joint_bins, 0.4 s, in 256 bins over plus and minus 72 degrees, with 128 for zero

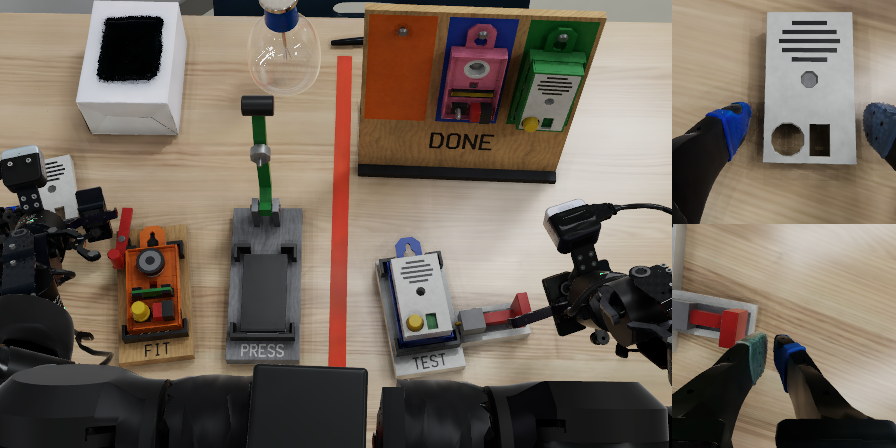R joints 16 71 -57 97 65 -9 -29, 253 -243 87, 40 13 -91, 34 -94 1, 3. L joints -28 -26 17 25 -36 -5 8, 381 350 16, 68 18 -71, 26 -97 0, 73. Camera -99 -8 1012, 42 1 -91, 2 -100 0

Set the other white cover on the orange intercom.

128 128 128 128 128 128 128 7 128 128 128 127 128 128 127 36
